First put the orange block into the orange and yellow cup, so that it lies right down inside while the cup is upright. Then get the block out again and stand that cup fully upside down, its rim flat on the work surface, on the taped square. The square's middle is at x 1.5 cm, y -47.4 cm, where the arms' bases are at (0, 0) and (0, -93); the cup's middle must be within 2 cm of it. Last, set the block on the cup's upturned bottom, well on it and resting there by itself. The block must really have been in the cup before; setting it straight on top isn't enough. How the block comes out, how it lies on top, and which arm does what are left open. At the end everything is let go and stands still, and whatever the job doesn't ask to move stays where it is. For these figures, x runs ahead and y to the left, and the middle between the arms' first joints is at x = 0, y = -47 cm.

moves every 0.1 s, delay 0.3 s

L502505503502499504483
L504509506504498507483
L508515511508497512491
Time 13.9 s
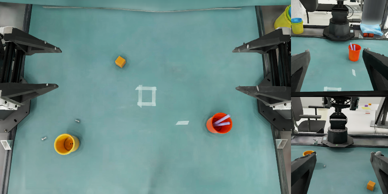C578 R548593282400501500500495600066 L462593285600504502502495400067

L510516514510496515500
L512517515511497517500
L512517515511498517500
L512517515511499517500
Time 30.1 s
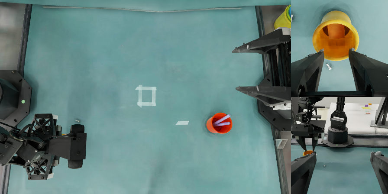C578 R548593282400501500500495600066 L443650248499600501501501400031

L501500500500500500536
L501500500500500500523
L500500500500500500505
L501500500
hold
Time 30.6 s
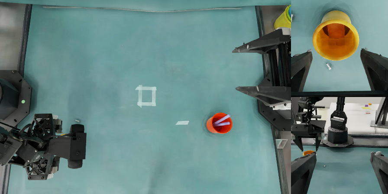C578 R548593282400501500500495600066 L443650248499600500501500400064

hold
L499506500
L498512500
L497511500
L500511500
L503511500
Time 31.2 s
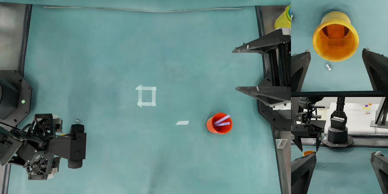C578 R548593282400501500500495600066 L443651248500600500501500400066

L504511501
L505508501
L507505501
L510503502
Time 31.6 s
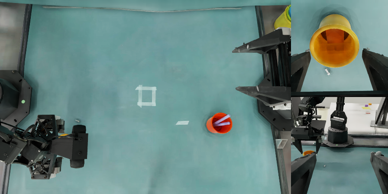C578 R548593282400501500500495600066 L443654248500600500501500400066

L512501501
L511500500
L508500499
L506500499
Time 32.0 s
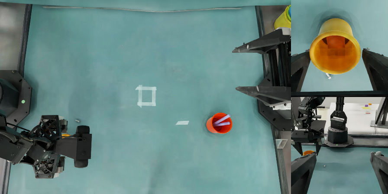C578 R548593282400501500500495600066 L444655248499600501500501400066

L505500499
L505499499
L505499499
L504499500
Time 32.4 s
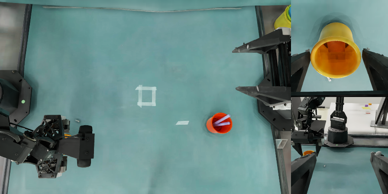C578 R548593282400501500500495600066 L446656248499600501501501400066

L502500500
hold
hold
hold
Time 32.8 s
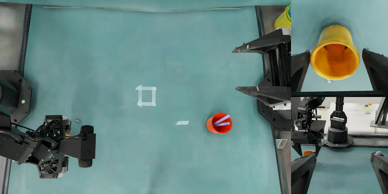C578 R548593282400501500500495600066 L447656248499600500501500400066

L500500500500500500478
L500500500500500500478
L500500500500500501488
L499500500500500501488
L499500501500500500488
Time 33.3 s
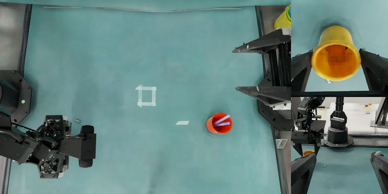C578 R548593282400501500500495600066 L447656248499600500501500400057

L501490502499500498490
L503480503498500496490
L509473506495500490490
L514471508492501484490
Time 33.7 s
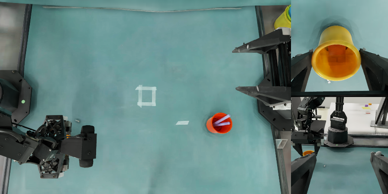C578 R548593282400501500500495600066 L447655248499600500501500400057

L518473511491500480490
L518478515491499479490
L520482517493498479490
L521484517493498479490
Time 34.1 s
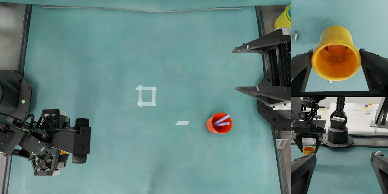C578 R548593282400501500500495600066 L451646250515598492500492400057

L522486517495498479490
L522488518496497479490
L523490518497497478490
L523491518498498478490
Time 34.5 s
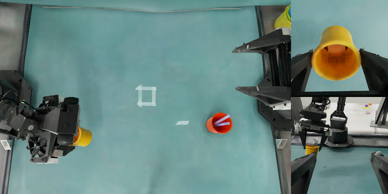C578 R548593282400501500500495600066 L459639256540590484498484401057

R493506500 L524491518499498478490
R485511500 L523493519499497478490
R476520499 L523494519500497479490
R471525499499500499500 L522496518501497480490
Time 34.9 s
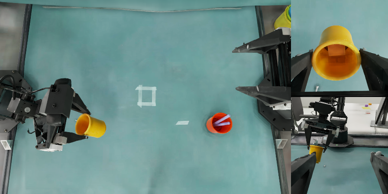C578 R548593282400501500500495600066 L467636262561578483497481402057

R478520499 L515500513501498486490
R478520499 L514500512502498486490
R474521499 L516500513503498485490
R478516499 L513501512502498487490
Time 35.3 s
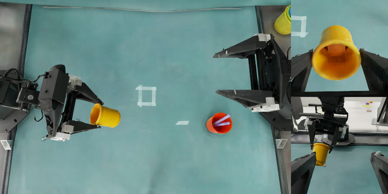C578 R540600282400502500499496600066 L476633268579559486495483402057

R478515499 L514501513502498487490
R475518499499499502500 L516501515503497485490
R479514498 L513502512503498487490
R479515499 L513502512503497487490
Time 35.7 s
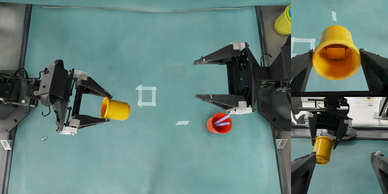C578 R532609281400504500499496600066 L481632272589545489495486401057

R477519500499500502500 L514502514504497485490
R481515500 L511502512504498488490
R485514500 L510502512503497489490
R487512500499500503500 L510502510503498489490
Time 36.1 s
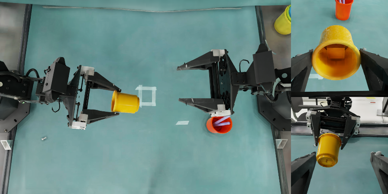C578 R524617281400504499498497600066 L488631276595529493495490401057

R488511500 L510501509503498489490
R491509500 L509499509503498490490
R493505499 L507498506502498493490
R496503499 L506498505502499494490
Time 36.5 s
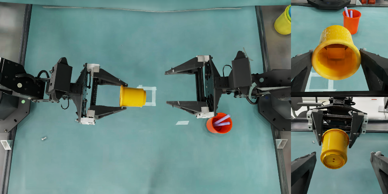C578 R518625281400504499498498600066 L492633280599516496497495400057

R497501500 L505498505502499495490
R498501499 L504498504502499495490
R498500500 L504498504501499495490
R499502500 L504499504501499495490
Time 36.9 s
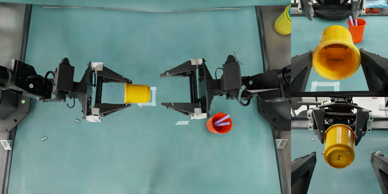C578 R516630281400504499498498600066 L495633282600508498498498400057

R499501499 L504498504501498495490
R499497499 L502498503501499497490
R499494500
R500493500
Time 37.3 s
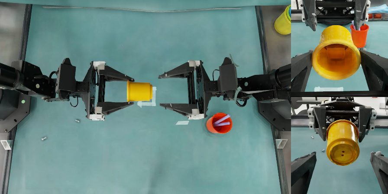C578 R515632281400504498498498600066 L496633283600504499499499400057

R500493499
R500493500
R501494500
R500493500
R500494500
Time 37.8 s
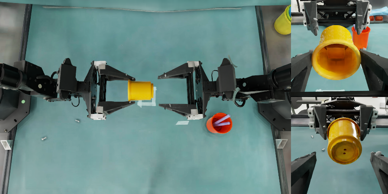C578 R515633281400504498498498600066 L497633283600502499499499400057

R500495499
R500497500
hold
hold
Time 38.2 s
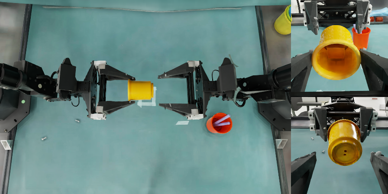C578 R515632281400503498498498600066 L497632283600502499499500400057

hold
R495500501
R489501502
R484502503
R484506503
R485506504
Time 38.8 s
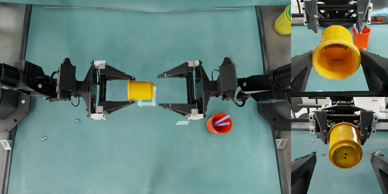C578 R514631281400501498498498600066 L497632283600502500500500400057

R488506504
R490506505
R491506505
R491506504
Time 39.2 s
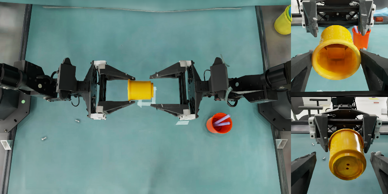C578 R508630280400501498498498600066 L497632283600502500500500400057

R491505504
R491505505
R494504504
R497505505
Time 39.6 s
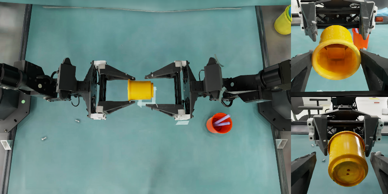C578 R505631280400501497497498600066 L497632283600502500500500400057

R499505505
R499504505
R499504505
R499504505
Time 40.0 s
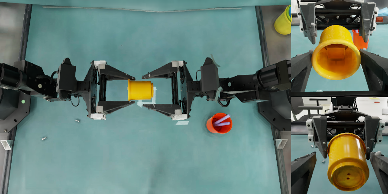C578 R504631280400501497497498600066 L497632283600502500500500400057

R499504504
R500503502
hold
hold
hold
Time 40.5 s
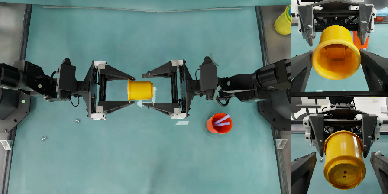C578 R504632281400502498498498600066 L497633283600502500500500400057

hold
R500500500499500499469
R500501500499500499469
R500499500500500500482
R500499499500500500487
R500498499500500501487
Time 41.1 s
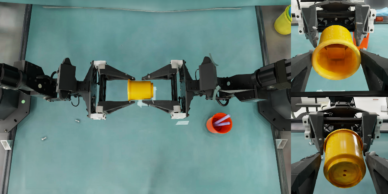C578 R504632281400503498498499600049 L496633283600502499499500400057

R500498499500500501487
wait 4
L500500500500500500514
L500501500500500500511
L500501500500500500508
hold
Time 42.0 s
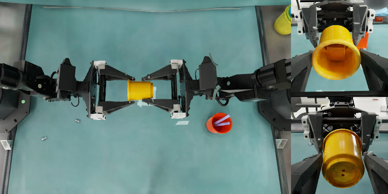C578 R504632282400502499499499600049 L496632283600502499499500400059

R500502499
R500502499
L489501500
L478501500
R506503505500501499490 L467498500500500503500
R512505510500502499490 L461494500500500506500
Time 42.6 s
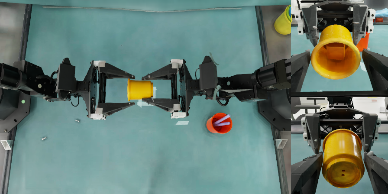C578 R504632282400502499499499600049 L496633283600501500500500400066

R515505514500503499490 L462495500500500507500
R520508522500506500490 L462495499500500510500
R526511527500508500490 L460495499500500512500
R527512528500508500490 L463495499500501512500
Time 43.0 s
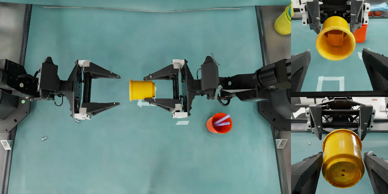C578 R506633282400503499499499600049 L485632283600506500500500400066

R527517528500508498490 L463494497501501512500
R528522528499508496490 L462493498500501513500
R526523525499508496490 L465493497500501513500
R526526524499508494490 L471495497500501512500
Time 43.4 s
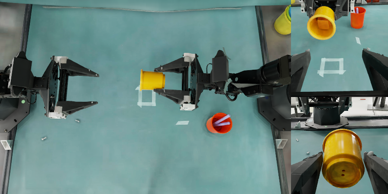C578 R514636291400502508508499600049 L470627283598519500500501400066

R526529524499508493490 L476496497500501510500
R524528522499508492490 L482496496500502508500
R522532520498507492490 L491496496500502505500
R521535518498507491490 L499497497500502503500
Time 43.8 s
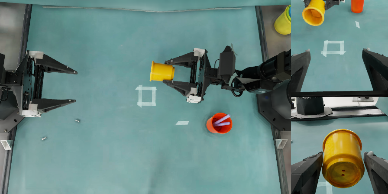C578 R521644299402507516516499599049 L458624284595531501501501400066

R519532515498506492490 L503496497
R511519510497504487490 L505496497
R504508506495502482490 L505495497
R499499504494501479490 L505496497
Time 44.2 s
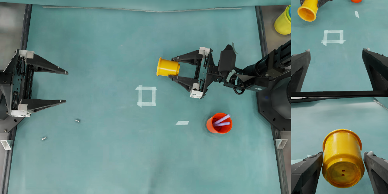C578 R526654305404515523523499597049 L455624284594535500500501400066

R498497504494501478490 L504496498
R496496505495501478490 L502499499
R495496505495501478490
R493496506494501478490
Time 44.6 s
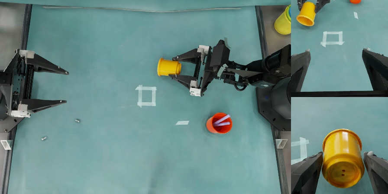C578 R526656306409536523524499597049 L455623283594535500499501400066

R492495506494501479490
R492495506494501479490
R492493506494501479490
R489483502495500479490
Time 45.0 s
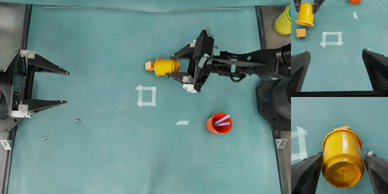C578 R524655307423560520524499597049 L456623283593536499499501400066

R486473497495498480490
R481471487495496481490
R478475478495494481490
R478488471496492481490
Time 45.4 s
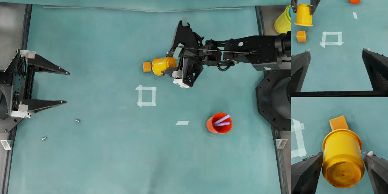C578 R521653308442580515523498597049 L456623283593536499499501400066

R479497469496492480490
R481505469497492480490
R484509472497493481490
R489506481498495487490
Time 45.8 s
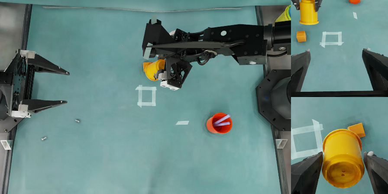C578 R513647299465594506514498599049 L456623283593536499499501400066

R492507485499496489490
R492506488499497490490
R493507487499497491490
R494505489499497492490
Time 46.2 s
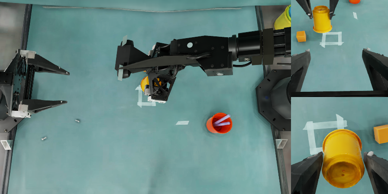C578 R510650292482598503507499600049 L456623283593536499499501400066

R495502491499498495490
R496501493500498496490
R497502494500498496490
R497502494500498496490
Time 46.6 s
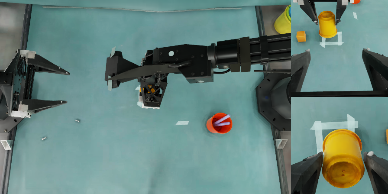C578 R508654288494600501504499600049 L456623283593536499499501400066

R498502494500499496490
R496502495500499496490
R497500496
R498497498
